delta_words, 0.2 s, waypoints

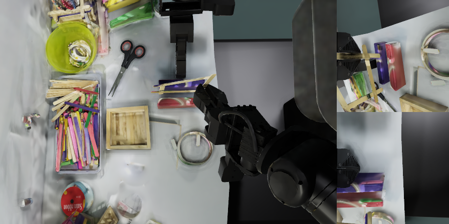R 33 928 288, 2 84 -54, 2 -54 -84, 0. L 85 821 211, -23 71 67, -97 -24 -8, 11. Camera 946, 0 98 19, 100 0 0

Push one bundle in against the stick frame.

R tipaway 0 L up 1 away 10 tipaway 3 ccw 2 tipright 2 close 11
